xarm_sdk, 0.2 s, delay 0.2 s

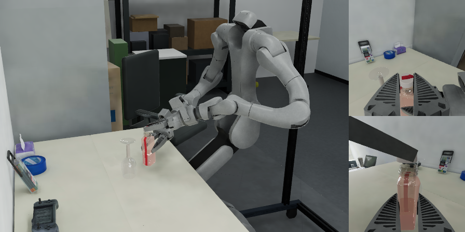R 480 16 102, 73 61 -31, 64 -77 0, 48. L 478 24 213, 74 -56 -38, -60 -80 0, 36. Camera 947 1693 898, -31 -89 -34, -94 33 0
right.set_servo_cartesian([480.1, 15.7, 102.4, 179.9, -72.0, 39.8])
right.set_gripper_position(340)
left.set_servo_cartesian([478.3, 23.9, 212.6, 179.3, -67.7, -36.4])
left.set_gripper_position(258)

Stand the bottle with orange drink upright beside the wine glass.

right.set_servo_cartesian([496.7, -60.0, 104.5, 178.9, -71.8, 35.9])
right.set_gripper_position(42)
left.set_servo_cartesian([493.8, 30.4, 213.2, 179.8, -67.7, -35.1])
left.set_gripper_position(0)
